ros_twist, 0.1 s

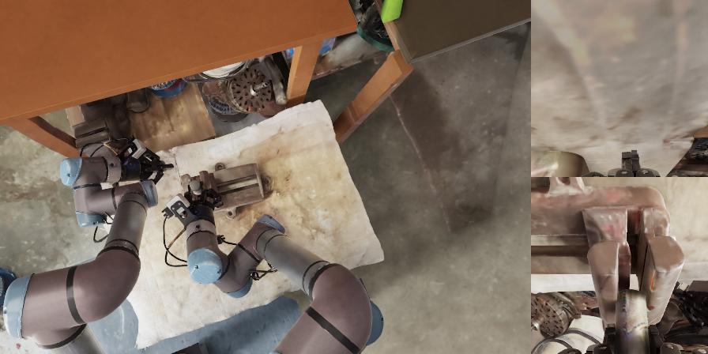R 486 22 162, 76 -10 -64, 12 99 -1, 31. L 614 89 22, -9 -76 -64, 99 -11 0, 0. Camera 198 -67 1452, 19 -8 -98, -36 -93 1

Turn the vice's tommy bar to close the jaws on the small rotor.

right_twist: {linear: {x: -0.001, y: 0.001, z: -0.010}, angular: {x: 0.00, y: 0.00, z: 0.00}}
right_gripper: {position: 0.000}
left_twist: {linear: {x: 0.000, y: 0.000, z: 0.000}, angular: {x: 0.00, y: 0.00, z: 0.00}}
left_gripper: {position: 0.000}
